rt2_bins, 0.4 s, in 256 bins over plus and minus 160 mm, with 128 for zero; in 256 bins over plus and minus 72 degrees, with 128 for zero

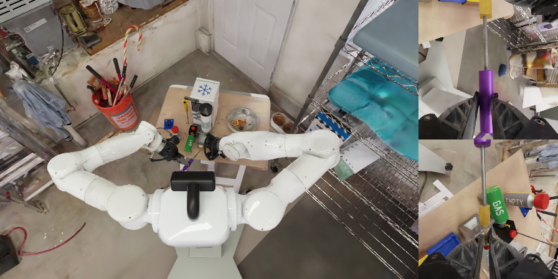R 361 -20 129, 37 49 -79, 50 61 62, 3. L 258 67 127, -28 -70 -65, -41 -53 74, 16. Camera -152 -43 1199, 45 0 -89, 2 -100 0

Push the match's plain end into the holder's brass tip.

0 128 128 128 128 128 127 208 128 128 128 128 128 128 255
